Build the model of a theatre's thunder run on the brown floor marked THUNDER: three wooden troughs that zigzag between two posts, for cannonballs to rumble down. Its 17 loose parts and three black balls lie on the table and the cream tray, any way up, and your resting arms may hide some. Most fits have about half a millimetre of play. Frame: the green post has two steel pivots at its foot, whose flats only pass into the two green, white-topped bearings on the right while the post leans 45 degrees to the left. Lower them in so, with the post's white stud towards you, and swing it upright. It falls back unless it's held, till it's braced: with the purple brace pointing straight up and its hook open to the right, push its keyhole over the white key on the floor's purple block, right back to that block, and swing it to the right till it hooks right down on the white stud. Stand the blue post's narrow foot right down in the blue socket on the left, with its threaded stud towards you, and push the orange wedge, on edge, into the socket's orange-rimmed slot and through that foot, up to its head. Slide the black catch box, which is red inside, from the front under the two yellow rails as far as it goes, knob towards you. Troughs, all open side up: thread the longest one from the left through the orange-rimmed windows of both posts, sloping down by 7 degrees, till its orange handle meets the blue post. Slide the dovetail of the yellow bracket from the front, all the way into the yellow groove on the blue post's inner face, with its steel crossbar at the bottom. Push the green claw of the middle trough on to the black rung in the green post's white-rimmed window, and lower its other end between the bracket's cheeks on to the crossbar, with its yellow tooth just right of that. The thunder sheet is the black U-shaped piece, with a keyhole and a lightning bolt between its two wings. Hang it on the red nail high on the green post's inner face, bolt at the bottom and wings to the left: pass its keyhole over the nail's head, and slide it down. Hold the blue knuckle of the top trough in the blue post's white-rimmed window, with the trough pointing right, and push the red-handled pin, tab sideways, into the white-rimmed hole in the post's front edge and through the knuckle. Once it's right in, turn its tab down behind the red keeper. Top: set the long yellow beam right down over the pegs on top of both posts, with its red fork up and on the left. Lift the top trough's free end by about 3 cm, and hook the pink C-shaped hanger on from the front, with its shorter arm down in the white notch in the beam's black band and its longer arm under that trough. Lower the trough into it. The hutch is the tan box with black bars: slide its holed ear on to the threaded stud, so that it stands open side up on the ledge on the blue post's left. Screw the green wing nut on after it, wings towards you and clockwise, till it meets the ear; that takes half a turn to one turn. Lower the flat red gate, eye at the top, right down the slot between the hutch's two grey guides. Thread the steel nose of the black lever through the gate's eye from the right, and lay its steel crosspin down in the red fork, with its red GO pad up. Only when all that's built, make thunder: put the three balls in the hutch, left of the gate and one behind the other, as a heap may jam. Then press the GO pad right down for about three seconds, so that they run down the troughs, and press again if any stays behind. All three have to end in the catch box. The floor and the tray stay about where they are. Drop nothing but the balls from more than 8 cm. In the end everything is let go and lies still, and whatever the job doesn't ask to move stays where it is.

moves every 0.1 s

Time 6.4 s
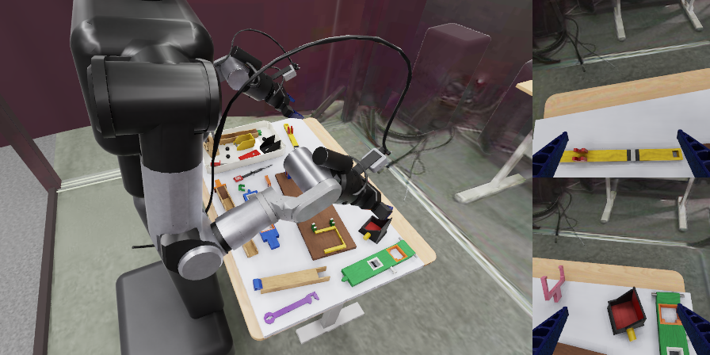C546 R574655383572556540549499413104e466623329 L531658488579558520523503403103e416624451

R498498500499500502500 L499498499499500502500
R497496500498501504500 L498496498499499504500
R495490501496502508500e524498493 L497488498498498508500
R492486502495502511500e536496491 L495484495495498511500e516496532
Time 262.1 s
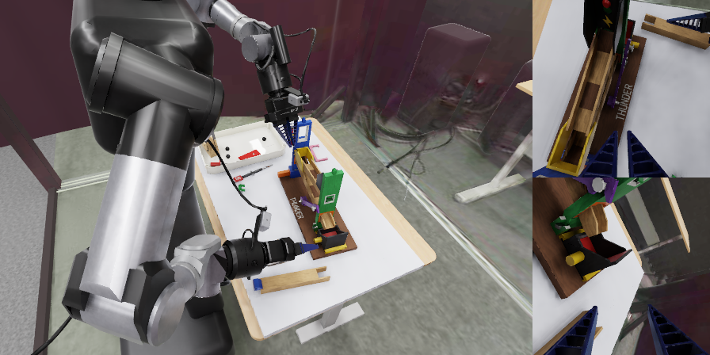C546 R530678357584537540550418471048e453601292 L519648426530577444416494446011e452574505

R497507489507507512500 L480494527502486503500e471489514
R498505491506505509500 L483496522502490503500
R498504491507506509500 L486496522502489503500
R497507488508508512500 L486496528502484503500
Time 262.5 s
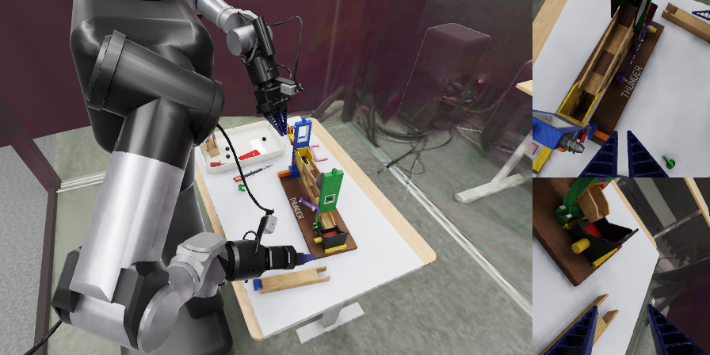C546 R528681352581546536558430458048e452598290 L514646437537581453429492430011e442569510

R499503493505506508500 L489499520501490502500
R499502493505506508500 L491500517501490502500
R497505492508509512500 L492499524501484502500
R497505490509511513500 L491501528502482502500
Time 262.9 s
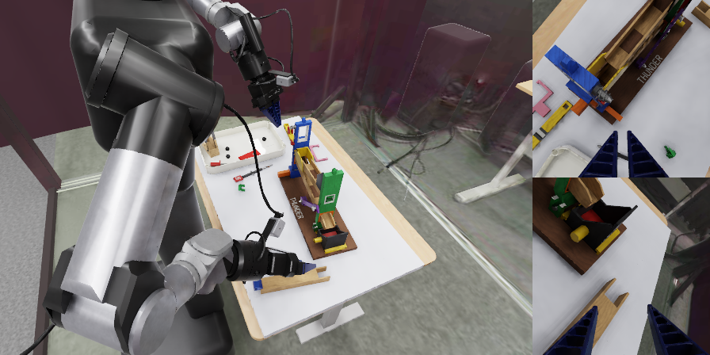C546 R527684349577555532562445445048e452595288 L511646448543582464445492417011e435565512

R497504492508511513500 L493503525501482502500
R497504492508511512500 L495504521501483501500
R498503493508512512500 L496505519501484501500
R497505494507513512500 L497505512500489501500
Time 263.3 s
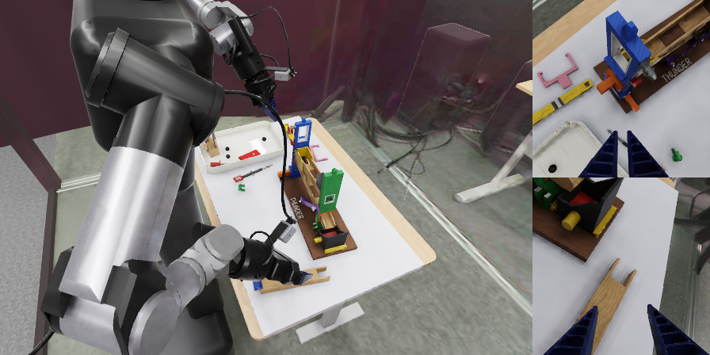C546 R525686345570566526560464428048e454593285 L509647457549583476467492406011e430564512

R499503497507513511500 L498504507500493500500
R498503498507513511500 L498502503500497500500
R498503498507513511500 L498501499
R498504501506514511500
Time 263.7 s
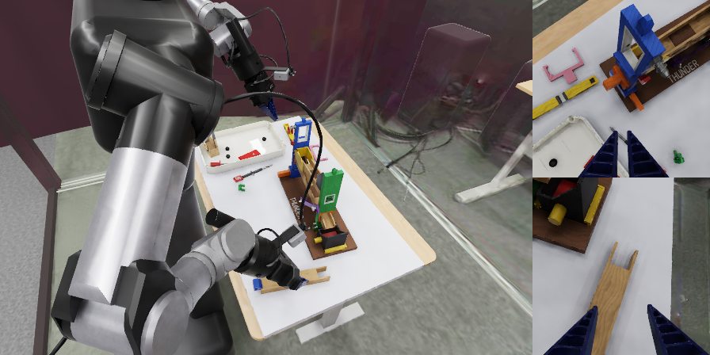C546 R523689343562576519549482415048e458593285 L509648458550584478471492405011e429565512

R498504501506515510500
R498504504506514509500
R497505504505513509500
R500503504503509505500
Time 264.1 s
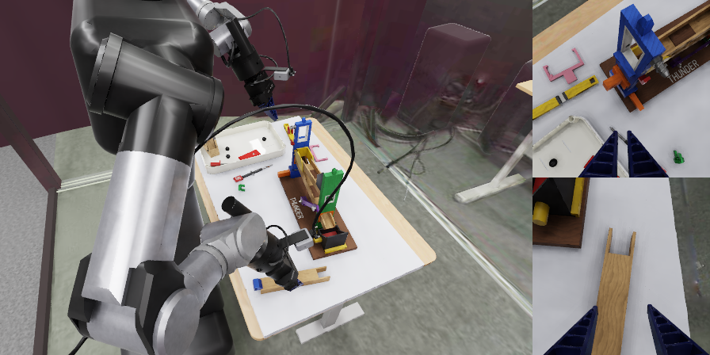C546 R521691344555582513533493406048e460595286 L509648458550584478471492405011e429565512

R500502504502508504500
R498504504503509505500
R499503505503509505500
R500502502502505503500
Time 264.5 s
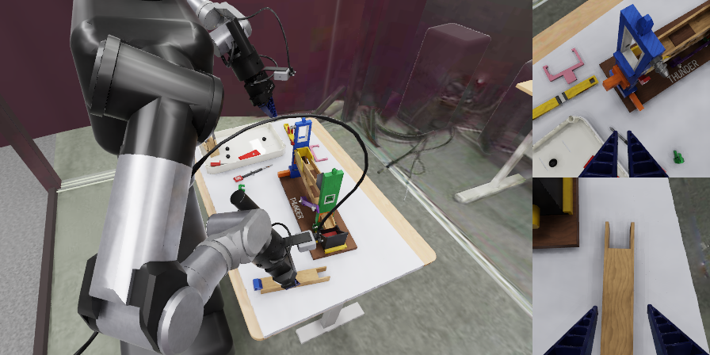C546 R519693345550586510523498403048e460598288 L509648458550584478471492405011e429565512

R500501502501504502500
R499502502501504502500
R500501503501503501500
hold
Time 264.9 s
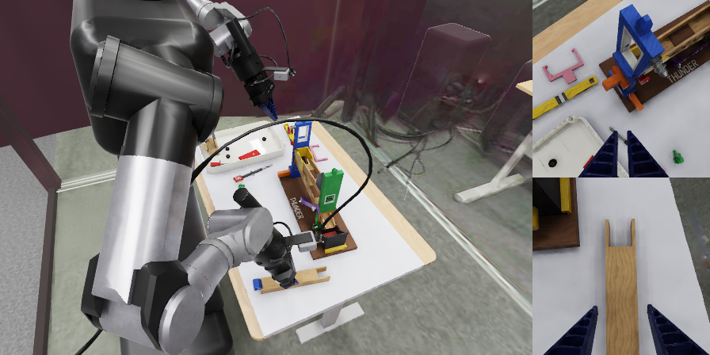C546 R519693346549587509519500402048e461599289 L509648458550584478471492405011e429565512

hold
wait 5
R505506501
R508512502
R507512502
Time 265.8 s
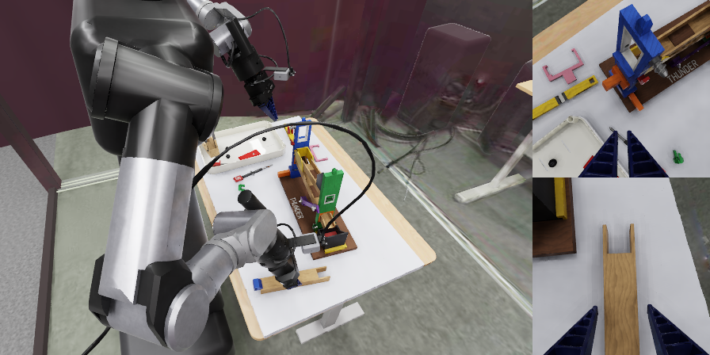C546 R522696346549587509518500402048e462601291 L509648458550584478471492405011e429565512

R504511502
R503509502
R502507502
R502507502
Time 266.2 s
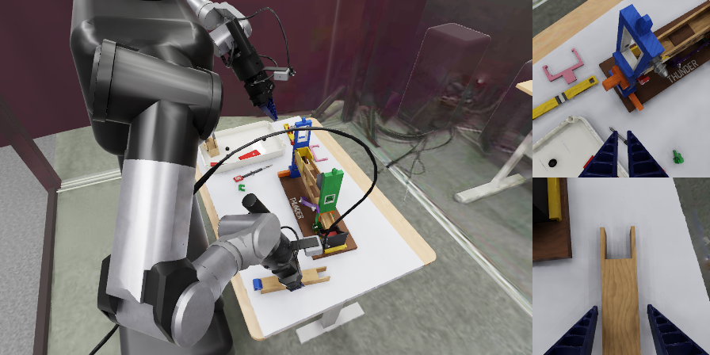C546 R523699346549587509518500402048e463603292 L509648458550584478471492405011e429565512

R501507502
R501506502
R501506502
R501504502
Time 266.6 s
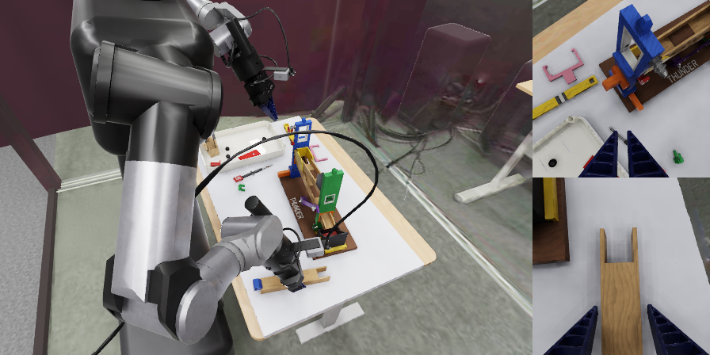C546 R525702347549587509518500402048e464604293 L509648458550584478471492405011e429565512

R499502501
R498501501
R498501501
R498501501
R498500501
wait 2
R499500500500500500460
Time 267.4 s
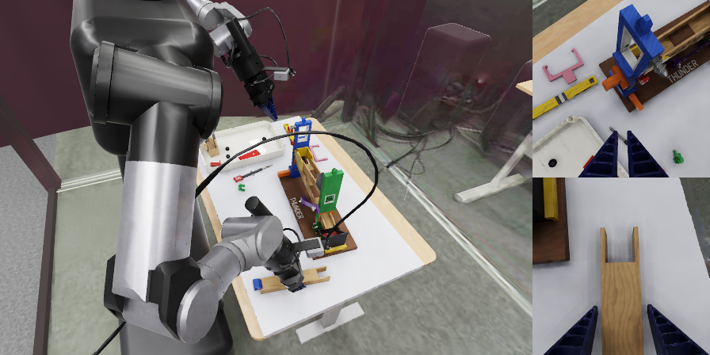C546 R525702347549587509518500402042e464604294 L509648458550584478471492405011e429565512

R499500500500500500460
R499500500500500500464
R499500500500500500467
R499500500500500500467
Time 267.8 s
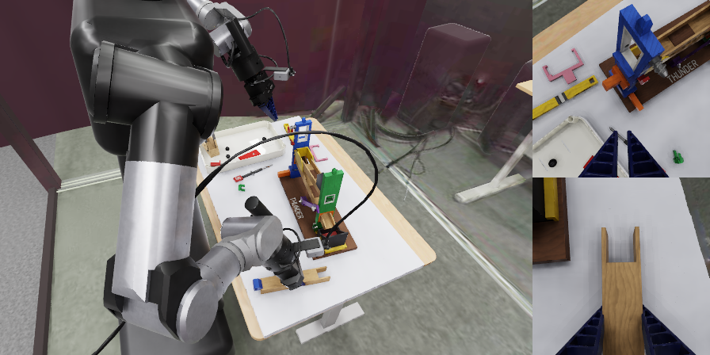C546 R524702347549587509518500402034e464604293 L509648458550584478471492405011e429565512

R499500500500500500467
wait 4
R500497500 L501495498499502500535
R500493500 L502491496499504499535
R501485500 L506480494498508497523
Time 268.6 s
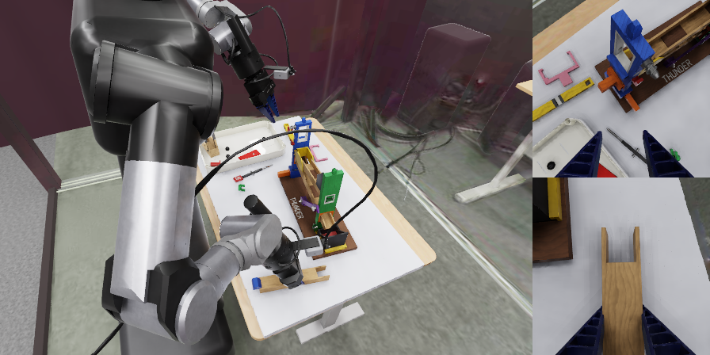C546 R524700347549587509518500402034e464603293 L509646456549583474466491406042e429563512

R501478500 L507471488497513496505
R502477503503501501490 L510466487497514495500
R501480505506503503490 L511467486497513495500
R502485503505503502490 L510474490497509495500
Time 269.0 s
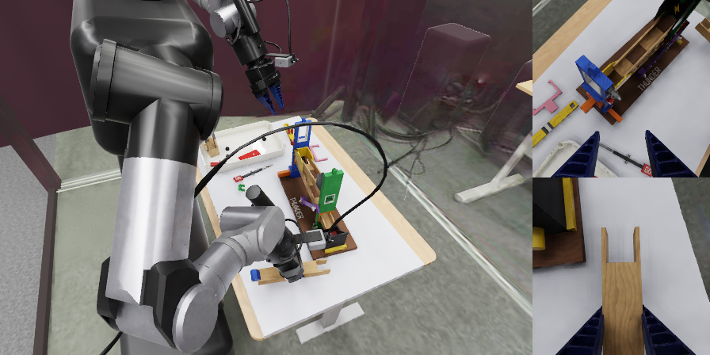C546 R523692349547588512516505401034e465600289 L511634449547579460448488416045e430556513

R501486506507504503490 L510475489497510495500
R499487510510506506490 L509472486497512495500
R502488509508505505490 L511474488497509495500
R503487509509506505490 L510475487497509494500
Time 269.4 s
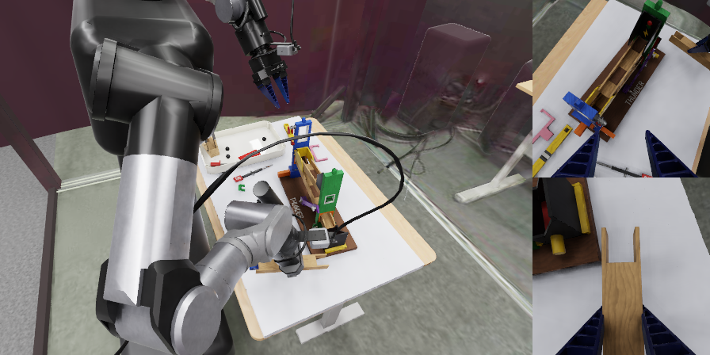C546 R522688352541589520507518402034e467596287 L514624443544573449434488426045e431554513

R502484513512507507490 L508473483496512493500
R503487509508505505490 L507478487497509495500
R503485510508506506490e503495496 L507479488496510494500
R501481515512508509490e505493495 L506475483495514492500
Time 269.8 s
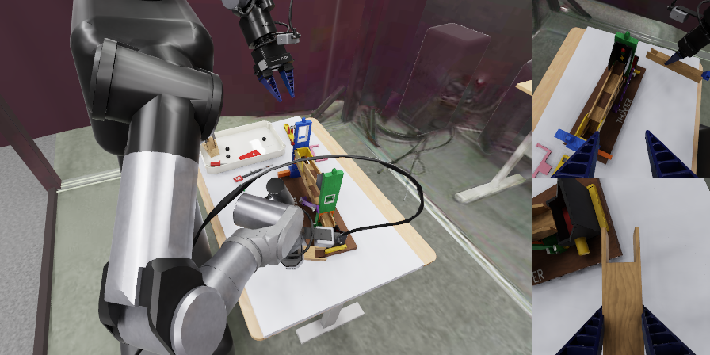C546 R521682358533590530495533406034e470593284 L515614435540566437421490440045e433555513

R503476516513509509490 L504477484494513491500
R502476516512509510490 L502480486494513491500
R503475518512508511490 L499486491494512491500
R505474519512508512490 L498488494494511491500
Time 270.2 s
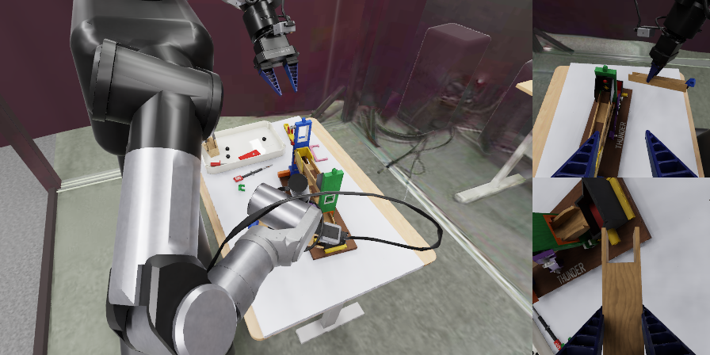C546 R520673365522588542476547415034e474589282 L515607429534555424409498458045e434559512

R505474520511509512490 L497494498496507495500
R505474520510509512490 L499497500497504497500
R503473521510508513490 Le497515499
R504473521509508513490 L501501502e497515498
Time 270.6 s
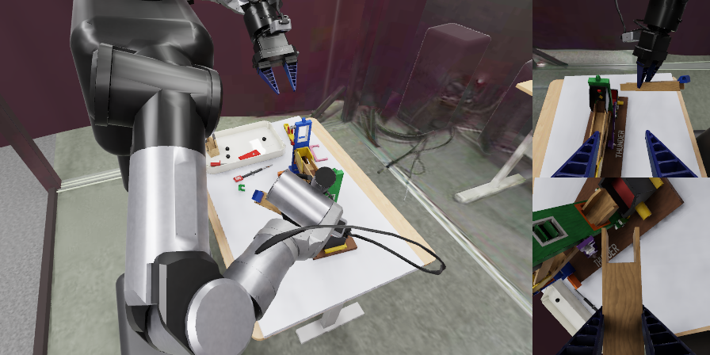C546 R520662374510584554456552427034e479588282 L514605429531551420407500463045e433564512

R504473522509508514490 L502500502
R503472523509507514490 L501500502
R504472524508507514490 L501500502
R503472525507507514490e512512512 L501500502e499509499
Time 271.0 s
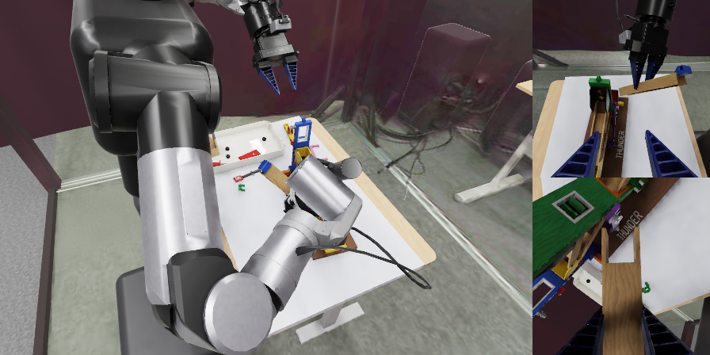C546 R519651384499578563437548439034e485590285 L514605429532551420407500463045e433565512

R504482516505504508490e507510508 Le499511498
R503482517505504509490
R501478522505506513490
R502482518504504509490
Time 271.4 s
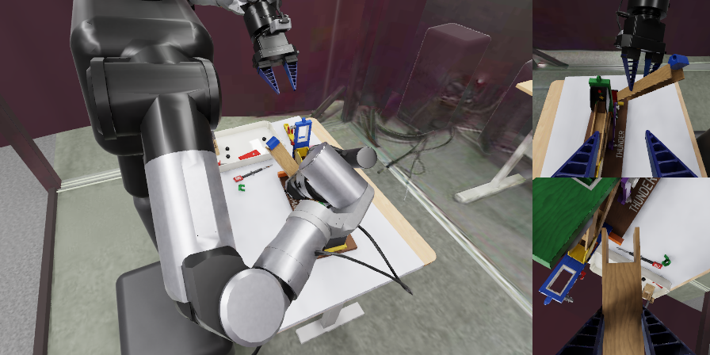C546 R520643391492572569426542447034e489593289 L514605429532550420407500463045e432568511

R500483518504503509490
R499479523505504514490 Le499510498
R500482519504503510490 Le499512498
R501484520503503510490
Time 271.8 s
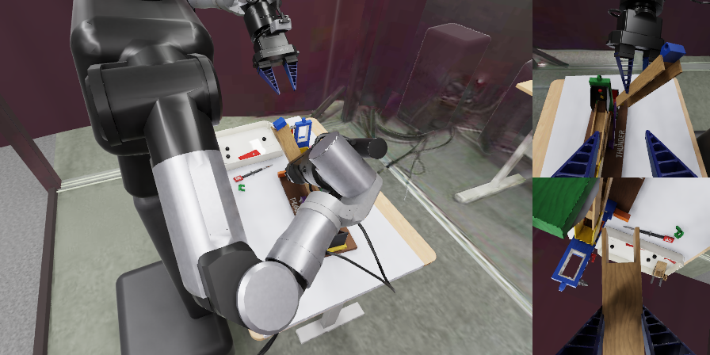C546 R519636399484566573418532453034e494596293 L514605429532551420407500463045e432571511

R498480526504504514490
R500482521504503510490
R500483521503502510490
R499482525503502513490
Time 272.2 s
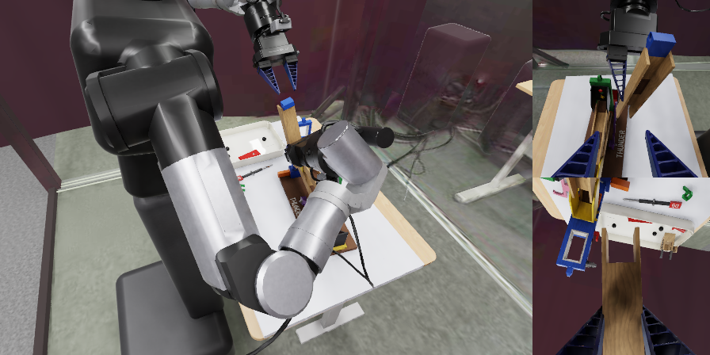C546 R518629409476559577411519459034e499599299 L514605429532551420407500463045e432571511

R499483524503502511490 Le500509498
R499487519502502509490 Le500511497
R499488516501501507490
R500490514501501506490
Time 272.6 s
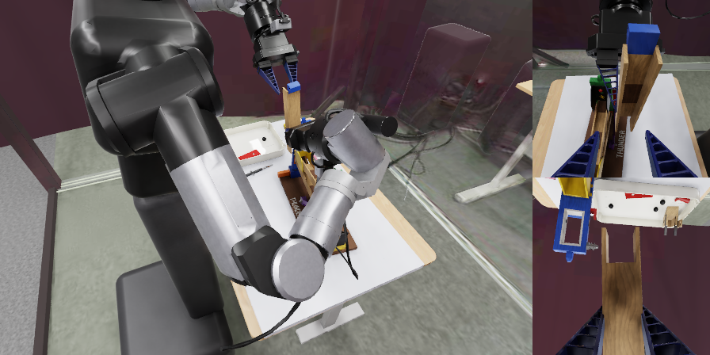C546 R517624416471554579408508461034e503601305 L514605429532551420407500463045e432574510

R500492511501501505490e504505511
R500494509501501504490
R501494507501501503490
R502495506501501503490 Le500507498
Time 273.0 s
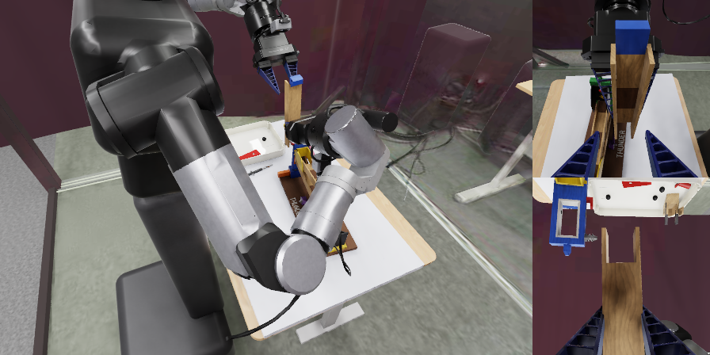C546 R517622420469551580407503462034e504602308 L514605429532551420407500463045e432574510

R501495506 Le500508498
R500495506501500503490
R500495506
R501497504
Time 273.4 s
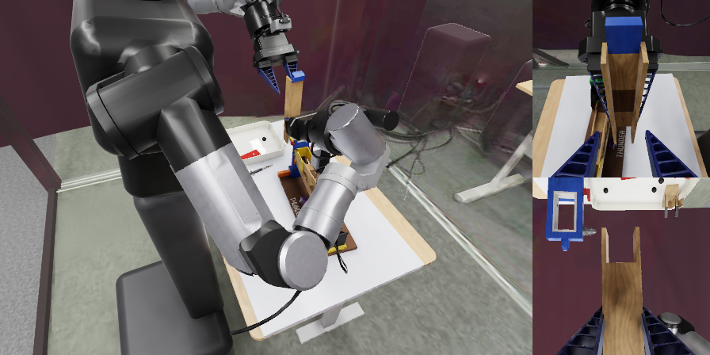C546 R517620422468549581407501462034e505603310 L514605429532551420407500463045e432576510

R501498502
hold
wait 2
L502505493
L504508488501499500500
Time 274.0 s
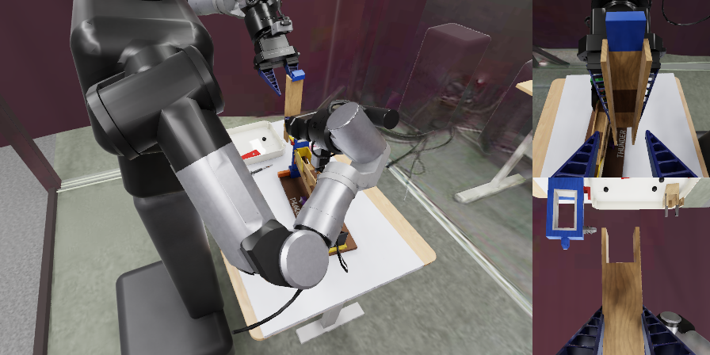C546 R517620422468549581407501462034e505603310 L515607428533551420408500462045e433576509

L503507485
L502504488
L502504490
L502503492
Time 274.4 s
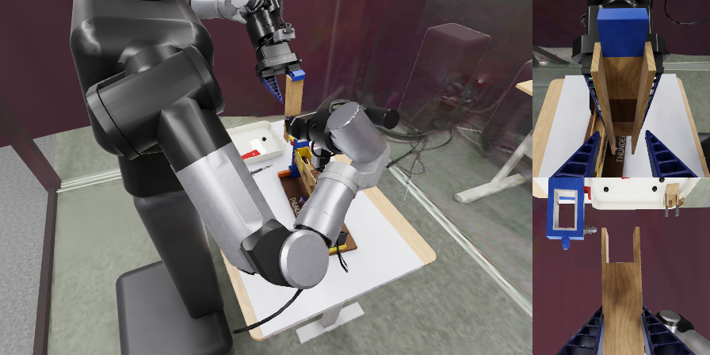C546 R517620422468549581407501462034e506603310 L516609424533552421408500462045e436578508

L502503492
L502502493
L502502493
L502502494
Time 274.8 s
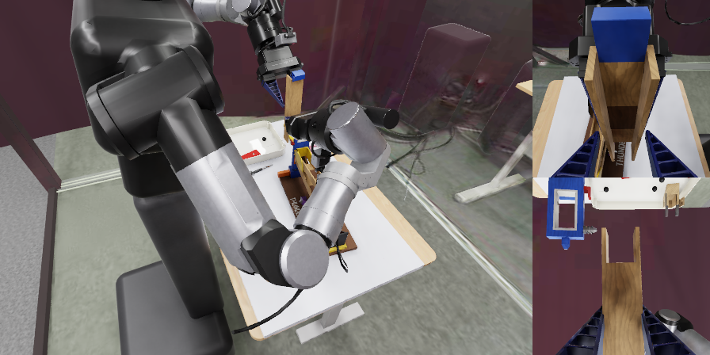C546 R517620422468549581407501462034e506603310 L517611422533551421408500462045e437579508

L501501496
L500500498
hold
hold
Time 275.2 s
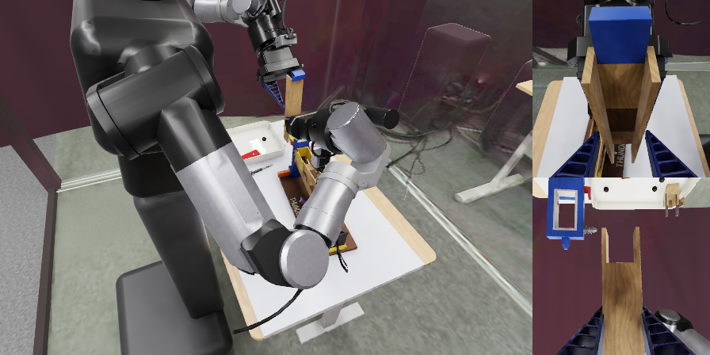C546 R517620422468549581407501462034e506603310 L517611421533551421408500462045e438580508

L500499499500500499460
L500499499500500499460
L499500499500501500466
L499500499500501500466
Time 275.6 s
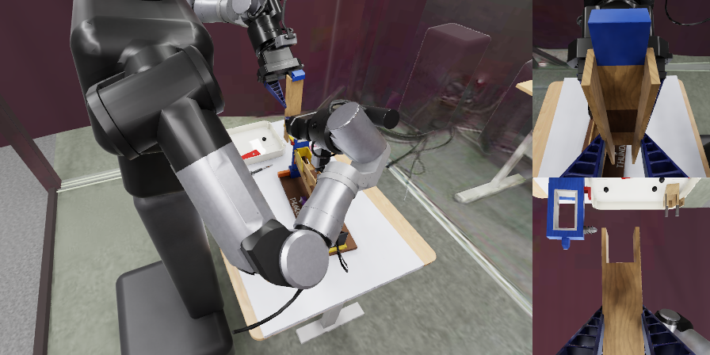C546 R517620422468549581407501462034e506603310 L517611421533551421408500462034e438580507

L500500500500500500466
L499500500
L499500499
L499500499
L500499500
